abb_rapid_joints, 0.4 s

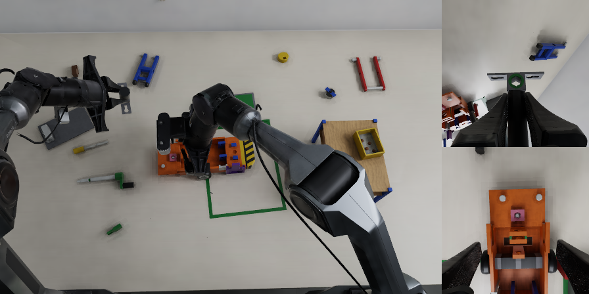R joints 41 134 -108 14 60 -58, 346 66 53, -1 27 -96, 100 7 0, 96. L joints 6 118 -76 -52 44 -52, 464 226 113, 41 -51 -76, 91 15 39, 22. Camera 3 3 850, 41 -1 -91, -2 -100 0
T_ROB_R: MoveAbsJ [41.5,134.5,-108.1,13.8,60.5,-58.5], vmax, fine, tool0;
T_ROB_R: g_MoveTo 96.0;
T_ROB_L: MoveAbsJ [6.3,118.2,-76.4,-52.2,44.4,-51.7], vmax, fine, tool0;
T_ROB_L: g_MoveTo 21.5;

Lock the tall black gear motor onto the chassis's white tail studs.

T_ROB_R: g_MoveTo 96.4;
T_ROB_L: MoveAbsJ [3.2,117.1,-70.0,-55.0,52.3,-54.9], vmax, fine, tool0;
T_ROB_L: g_MoveTo 0.0;
